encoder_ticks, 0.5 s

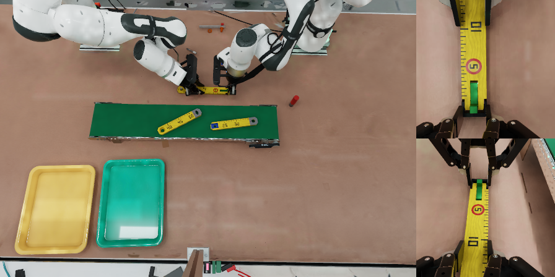R joints -1 55 60 -137 38 205 -95, 284 -8 16, 1 64 -77, 100 -1 0, 34. L joints -45 18 -8 -141 -1 162 39, 287 124 18, -1 -7 -100, -100 2 1, 34. Camera 865 19 1036, -32 1 -95, -1 100 1
2036,2673,2735,493,2477,4377,964,34,1534,2257,1962,449,2040,3893,2493,34

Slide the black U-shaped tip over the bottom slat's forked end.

2040,2688,2726,501,2470,4380,960,0,1525,2266,1964,462,2046,3888,2484,0
